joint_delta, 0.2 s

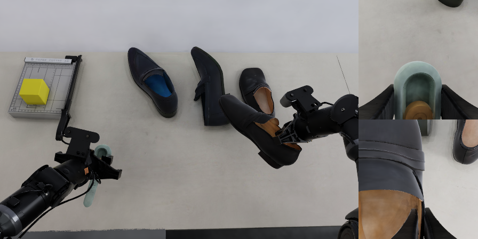R joints -13 83 -62 24 66 -47, 294 -302 191, 24 31 -92, 42 -89 -19, 5. L joints -29 67 -31 14 22 -23, 257 173 145, 55 -21 -81, -32 -95 3, 42. Camera -11 3 859, 47 -5 -88, -4 -100 4

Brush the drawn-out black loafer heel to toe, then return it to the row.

R467497447461518547495 L500500500500500500458
